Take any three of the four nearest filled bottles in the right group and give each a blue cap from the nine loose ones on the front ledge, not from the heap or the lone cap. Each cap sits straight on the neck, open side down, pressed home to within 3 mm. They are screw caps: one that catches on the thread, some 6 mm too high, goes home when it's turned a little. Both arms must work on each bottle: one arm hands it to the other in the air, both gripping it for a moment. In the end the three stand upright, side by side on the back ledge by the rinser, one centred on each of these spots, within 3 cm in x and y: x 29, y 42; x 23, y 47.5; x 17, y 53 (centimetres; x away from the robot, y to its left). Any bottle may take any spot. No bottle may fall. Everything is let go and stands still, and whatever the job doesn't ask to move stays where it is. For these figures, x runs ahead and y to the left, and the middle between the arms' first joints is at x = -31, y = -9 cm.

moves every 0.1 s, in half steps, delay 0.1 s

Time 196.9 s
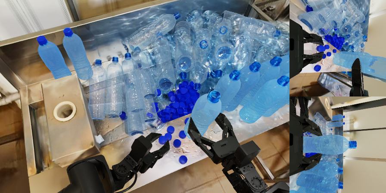C560 R544653327463511592593501537072e599615193 L517687316561548563572500430030e405650232

R500492502 L513378503510514489490
R500492502 L518376506509518488490
R500492502 L521378510511524487490
R500492502 L525376511513528487490
R500494502 L526378513513528487490e506496554
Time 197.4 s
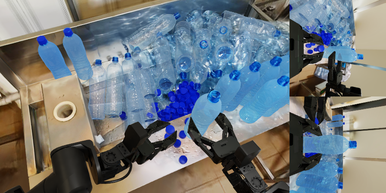C560 R543653327463511592593501537072e599615193 L522658315576537554558498419030e403649240

L529378510513530485490e517496556
L531378511510528483490
L532378513510526483490
L544386521509522488490
L557396526506516490490
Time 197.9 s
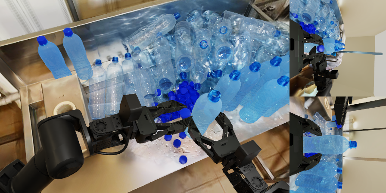C560 R544652327463510592593500537072e599615193 L531629316592522533534499406030e408646256

L574402528504508493490
L586412525
L557446513
R495504497 L521468501
R481518490496496499490 L503484497
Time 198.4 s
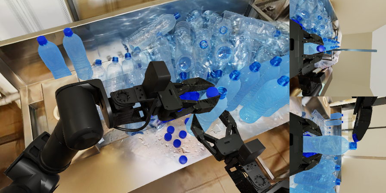C560 R546649329465509593594500535072e599615193 L546613321594519529530500405030e426643272

R481520490496496499490 L503486497
R481518490496496499490 L503486497
R483518490496496499490 L503486497
R483518490496496499490 L503484497
R483518490 L503484497
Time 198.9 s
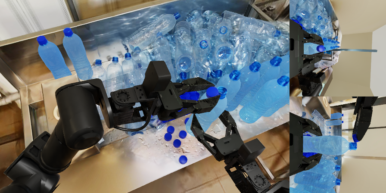C560 R546650329465509593594500535072e599615193 L546613321594519529530500405030e426643272

R484518492 L503486497
R484518492 L497486495
R484518492 L488486493
R484518492 L486486491
R493508496 L482496494
R498504499 L482492492e481494507
R500504498 L494484499e493490516
R500504500 L506478509
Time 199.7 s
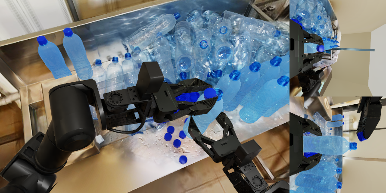C560 R544651327463511592593500537072e599615193 L543610319594518528529500404030e424642272

R500504500 L512484507
R502504500 L509492504
R502504500 L509498504
R502504500 L509498504e497490513
R502504500 L509498504e493490516
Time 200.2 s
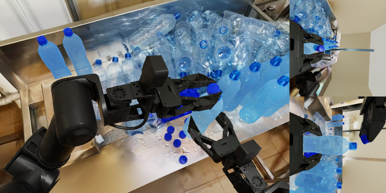C560 R543651327463511592593500537072e599615193 L545607320594518529529500404030e426641275

R502504500 L505502505
R502504500
hold
hold
hold
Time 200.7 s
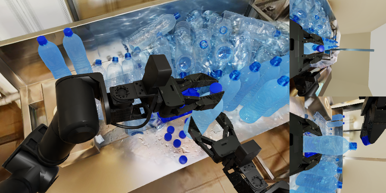C560 R544652327463511592593500537072e599615193 L546607321594518529529500404030e425640277

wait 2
L505510505
L510520508
L512528507
L512530506
L507520503
L502520500
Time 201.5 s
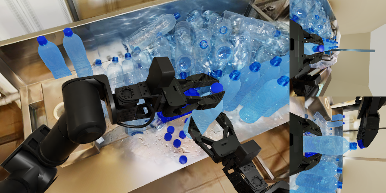C560 R544652327463511592593500537072e599615193 L549611323594517529530500404030e424640276

L501520498e484498500
L501520498e486498501
L504514499
L509508502
L511506502
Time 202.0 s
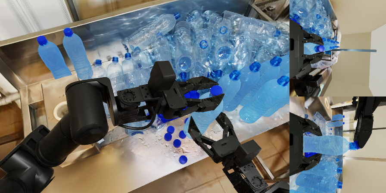C560 R544652327463511592593500537072e599615193 L549614323594518529530500404030e422640276

L511506502
R496498499 L509506502
R496496499 L509506502
R493496497 L506508501495502514490
R491494498 L504510501490502527490
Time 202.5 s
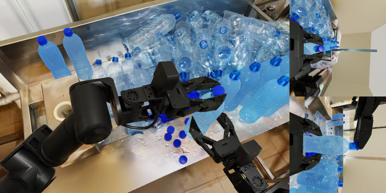C560 R545653327464512593593501536072e599615193 L551615324594519529529500404030e425639277

R490490500 L502506501491500531490
R490486502 L503504503493500530490
R492486502 L503498503492500529490e559442550
R494486501 L503496503492500527490e555436549
R497488503 L501498504497510515490
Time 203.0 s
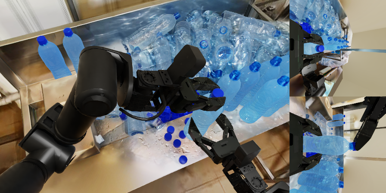C560 R544654327464512592593501536072e599615193 L551619323585547525529499404030e437628288

R497488503 L502500501499520504490
R494494501 L497508503500520502490
R494496499 L497512503502524501490e429446537
R494494499 L497516503502530501490e430442535
R494494499 L495516505501518504490
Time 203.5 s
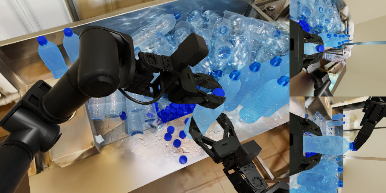C560 R545653327464512593593501536072e599615193 L552619323587549508510499400030e429617297

R494494499 L495514503501518504490
R494492501 L496512501500528502490
R494492501 L496506501500518502490
R494492501 L496502501
R496492501
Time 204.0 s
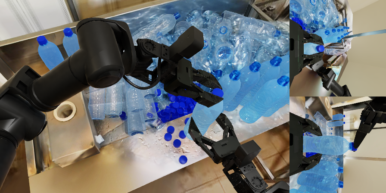C560 R544653327464512592593501536072e599615193 L551620322587550493492500400030e423609301

R496492501
R496492501
R496492501
R496492501
R498492500
R498492500
R498492500
R498492500 L500500500500498502540
R498494500 L500500500500498502540
R500486502 L504498499500500490540
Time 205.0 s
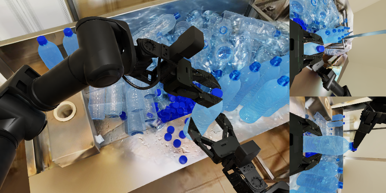C560 R543652327463511592593500537072e599615193 L550620323586551494493500400043e423609301

R507484503 L509490494499502478540
R509476502 L503502495496502482529
R511474504 L503504493497502488519
R511476502 L503498495499500488508
R509478502 L501498496499500488500
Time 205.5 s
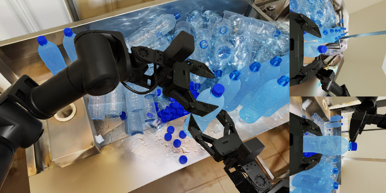C560 R542646327462510592593501538072e600613193 L552619322592539493492500400094e419614298

R509480502 L501500498498500490500
R511482502 L501498498498500492500
R511484502 L501498498498500492500
R511486502 L501498498500500492500
R509488502 L501498498501500494500
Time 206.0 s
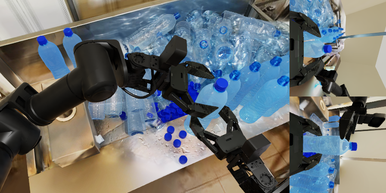C560 R542640327462510592593500538072e602610192 L553619322594532493493500400095e417618296

R511490504 L501498498499502494500
R511490504 L501496498
R511492502 L500500500499500496500
R509494502 L500496500501500494500
R511496502
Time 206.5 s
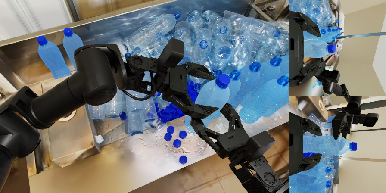C560 R542636327462510592593500538072e603608192 L553619321596528493492500400095e416620294

R511498502 L501498498
R511498502 L501496498499500494500
R509498502 L501496498498500492500
R511498504 L501500498499500494500
R511496504 L501498498501500494500
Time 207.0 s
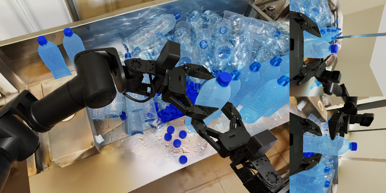C560 R542633327462510592593500538072e603607191 L553619321597525493493500400095e416622293

R511496502 L501496498501502494500
R509496502 L501498498499502494500
R511496504 L502498500499500494500
R511498504 L502498500498500492500
R511498502 L502498500499500494500
